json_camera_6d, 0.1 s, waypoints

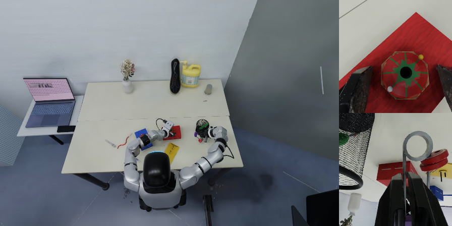R 216 155 1221, -54 24 81, -27 86 -43, 2. L 12 127 1285, 46 -8 89, 78 52 -35, 64. Camera 1213, -1 -54 -84
{"right": {"position": [0.216, 0.155, 1.221], "rotation": [0.801, 0.446, 0.399, -0.268, 0.864, -0.427], "gripper": 0.002}, "left": {"position": [0.012, 0.127, 1.285], "rotation": [0.431, -0.852, -0.299, 0.778, 0.518, -0.355], "gripper": 0.064}}

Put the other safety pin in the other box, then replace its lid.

{"right": {"position": [0.216, 0.155, 1.222], "rotation": [0.799, 0.446, 0.403, -0.267, 0.864, -0.427], "gripper": 0.000}, "left": {"position": [0.012, 0.128, 1.287], "rotation": [0.431, -0.852, -0.297, 0.785, 0.516, -0.342], "gripper": 0.064}}
